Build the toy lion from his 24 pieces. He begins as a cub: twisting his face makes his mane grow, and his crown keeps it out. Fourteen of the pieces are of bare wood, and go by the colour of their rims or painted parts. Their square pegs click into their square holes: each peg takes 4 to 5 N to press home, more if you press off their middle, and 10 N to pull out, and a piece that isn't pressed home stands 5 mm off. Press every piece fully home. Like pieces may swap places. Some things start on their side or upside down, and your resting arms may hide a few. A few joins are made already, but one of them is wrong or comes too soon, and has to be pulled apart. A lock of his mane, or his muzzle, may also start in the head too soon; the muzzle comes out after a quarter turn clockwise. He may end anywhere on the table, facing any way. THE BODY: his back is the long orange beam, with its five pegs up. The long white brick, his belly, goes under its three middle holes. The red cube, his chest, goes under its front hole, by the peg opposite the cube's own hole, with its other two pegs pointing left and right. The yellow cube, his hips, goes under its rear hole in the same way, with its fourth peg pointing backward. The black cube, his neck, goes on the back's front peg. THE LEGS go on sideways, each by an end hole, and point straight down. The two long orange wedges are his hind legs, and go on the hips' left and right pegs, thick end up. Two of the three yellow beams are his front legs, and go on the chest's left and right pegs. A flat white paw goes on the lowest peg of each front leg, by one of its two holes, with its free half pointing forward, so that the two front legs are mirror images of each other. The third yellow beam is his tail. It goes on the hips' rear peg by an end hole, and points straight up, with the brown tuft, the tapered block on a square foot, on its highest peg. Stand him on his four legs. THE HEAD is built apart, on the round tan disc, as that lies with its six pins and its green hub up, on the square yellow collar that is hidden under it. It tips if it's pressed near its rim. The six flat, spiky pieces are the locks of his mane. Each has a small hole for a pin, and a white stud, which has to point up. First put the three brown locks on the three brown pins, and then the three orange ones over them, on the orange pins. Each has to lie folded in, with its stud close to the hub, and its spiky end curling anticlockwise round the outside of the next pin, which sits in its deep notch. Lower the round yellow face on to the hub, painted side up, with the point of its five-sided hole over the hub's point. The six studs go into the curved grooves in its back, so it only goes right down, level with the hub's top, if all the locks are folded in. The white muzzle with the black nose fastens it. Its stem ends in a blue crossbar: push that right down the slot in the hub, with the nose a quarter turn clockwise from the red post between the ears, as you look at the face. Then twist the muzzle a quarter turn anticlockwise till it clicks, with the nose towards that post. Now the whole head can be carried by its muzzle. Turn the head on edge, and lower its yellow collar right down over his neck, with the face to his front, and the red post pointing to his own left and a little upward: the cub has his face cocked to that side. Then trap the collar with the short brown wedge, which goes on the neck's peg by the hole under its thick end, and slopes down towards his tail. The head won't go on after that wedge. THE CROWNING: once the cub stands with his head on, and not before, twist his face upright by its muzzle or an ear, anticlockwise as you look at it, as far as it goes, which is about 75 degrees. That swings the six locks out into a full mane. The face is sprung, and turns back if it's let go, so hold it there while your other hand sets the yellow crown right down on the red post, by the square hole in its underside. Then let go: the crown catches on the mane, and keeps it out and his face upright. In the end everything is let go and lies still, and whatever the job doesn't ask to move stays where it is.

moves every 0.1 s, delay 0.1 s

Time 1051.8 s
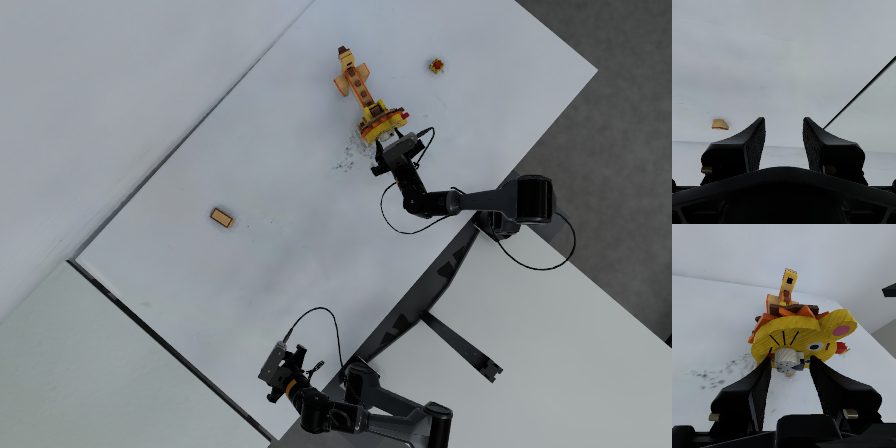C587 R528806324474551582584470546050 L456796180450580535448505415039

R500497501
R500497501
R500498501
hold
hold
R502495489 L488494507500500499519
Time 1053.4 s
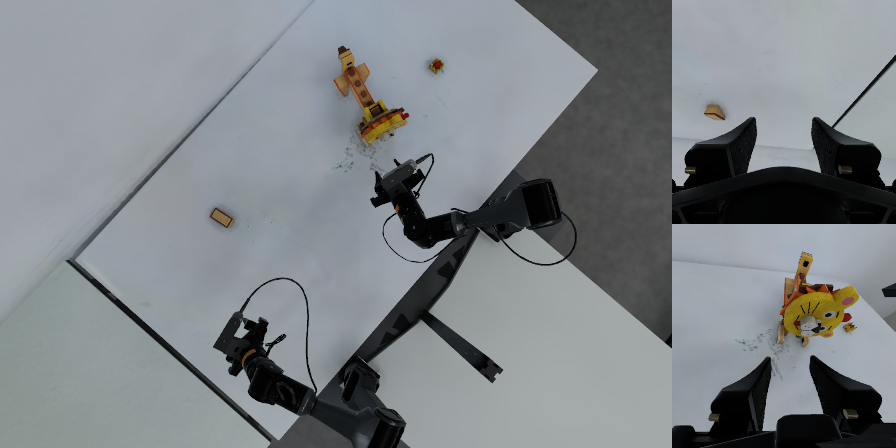C587 R528804301475564572583475550050 L435793198458585533449508415057

R503513469491497493500 L479500527
R505514464489497492500 L476501534499499500500
R504513473492497493500 L481500525
R510509486492498492500 L483501526
R516506497492500491500 L483503529
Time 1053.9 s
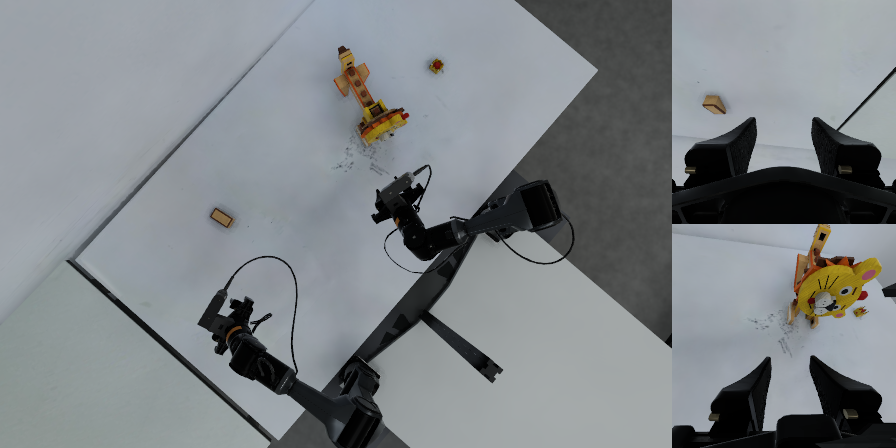C587 R529806291479574564581477554050 L427795209459586532449508414057

R521504501490500490500 L481505536
R516502501493500493500 L486502526
R521502505492500493500 L487503527
R526501510490500493500 L487505532
R533501515488500491500 L486507539
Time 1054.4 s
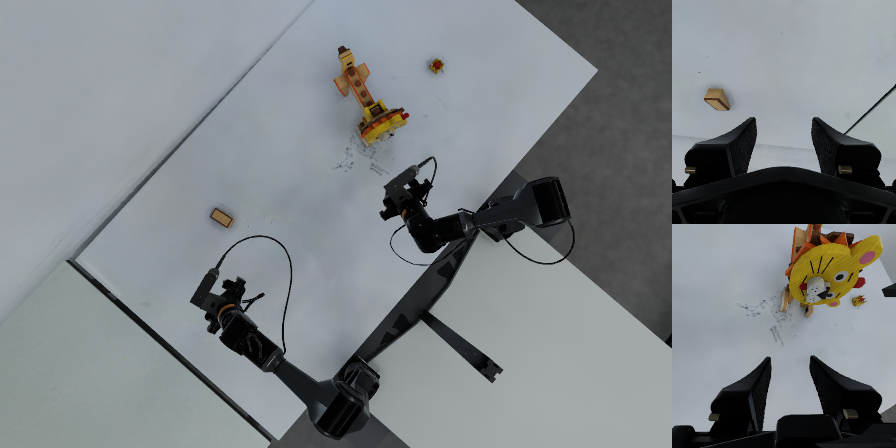C587 R536806292487582555579475556050 L422798221460586531450507414057

R526504509492500493500 L490504528
R526505506491498494500 L491505528
R529504505489498495500 L491506532
R534502507487497494500 L491509539
R524503503490496496500 L494506528
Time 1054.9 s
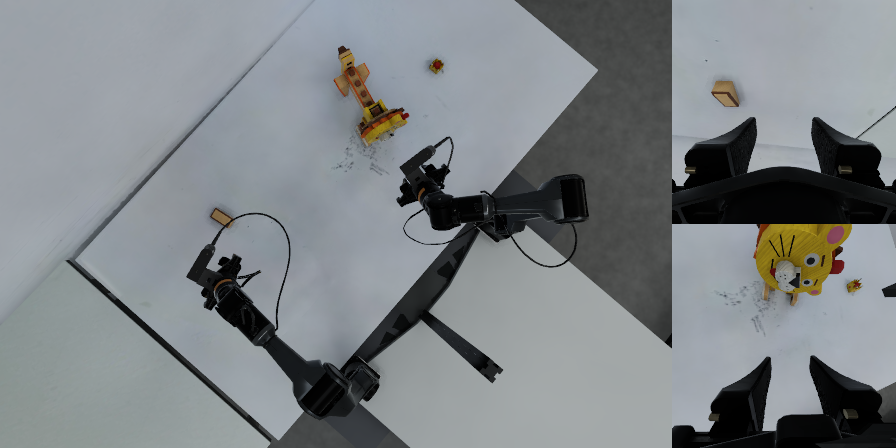C587 R548804298493590543579478558050 L418804234460586530450507414057

R521505501490496497500 L496507528
R522506502489495499500 L496508532501500503500
R524505503488495500500 L497511539501500503500
R516506500491495500500 L498507528501500503500
R511507502492495503500 L499508528501500503500
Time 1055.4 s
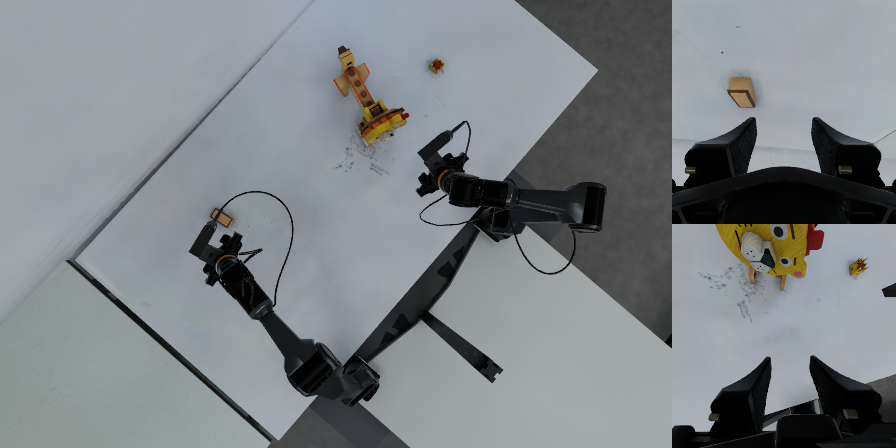C587 R559803301495595530577485562050 L418810247459586530449506414057

R510508506492496505500 L499509531502500503500
R512507509492496506500 L500512537502500503500
R512505512494496509500 L502518538502501503500
R511503515497496511500 L502521536502500503500
R507503513498496510500 L500516527502500503500
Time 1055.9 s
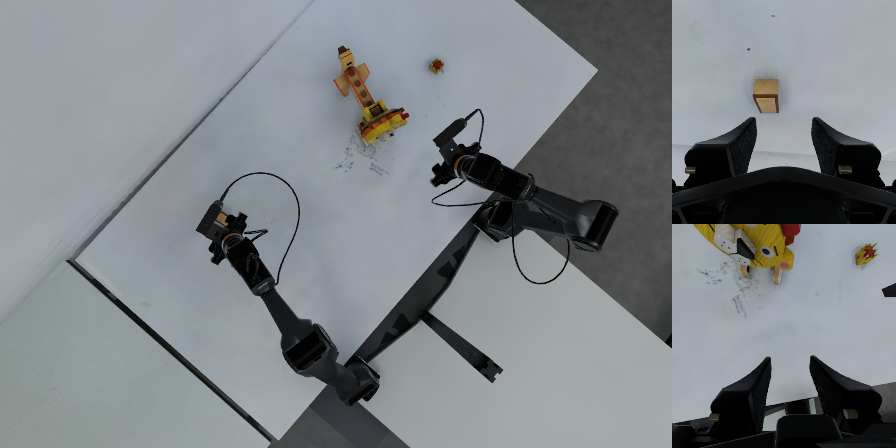C587 R565803305487597520576497565050 L419818260458586530449506414057

R508500518503497512500 L498506516
R510496523506499514500 L497497507
R506497518506499511500 L496492503
R505496517508499509500 L497491503
R506495517509500508500 L497492503
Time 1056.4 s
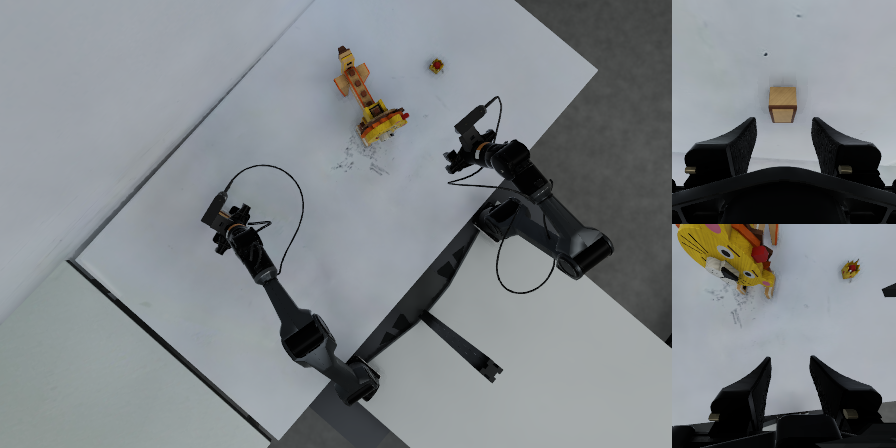C587 R571801313473593524576505565050 L420823265458585531449505414057

R509495518510501507500 L497492503
R505496514508501506500 L497492503
R504497512507501505500 L497492502
R503498511506501504500 L497492502
R503498510505501503500 L498494502
